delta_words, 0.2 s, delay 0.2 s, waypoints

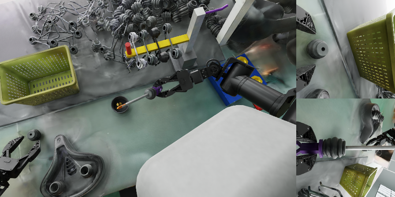R 31 812 278, -89 41 -21, -36 -33 88, 23. L -499 857 77, 16 57 81, 98 0 -20, 69. Camera 894, 0 96 29, 100 0 0

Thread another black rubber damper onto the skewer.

R right 1 away 1 tipaway 0 close 23 L right 3 down 9 away 13 tipnear 1 open 1
